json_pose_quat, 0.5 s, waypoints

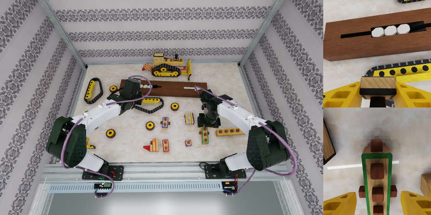R 224 -232 58, -1 -1 -100, -7 -100 1, 46. L 392 153 130, 71 -4 -70, -16 -98 -11, 31. Camera -102 2 848, 49 1 -87, -1 -100 -1
{"right": {"position": [0.224, -0.232, 0.058], "rotation": [0.003, 0.999, -0.033, -0.003], "gripper": 0.046}, "left": {"position": [0.392, 0.153, 0.130], "rotation": [0.020, -0.918, 0.094, -0.384], "gripper": 0.031}}

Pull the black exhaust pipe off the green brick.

{"right": {"position": [0.225, -0.232, 0.071], "rotation": [0.000, 0.999, -0.032, 0.007]}, "left": {"position": [0.390, 0.209, 0.105], "rotation": [0.154, -0.930, 0.232, -0.239], "gripper": 0.000}}
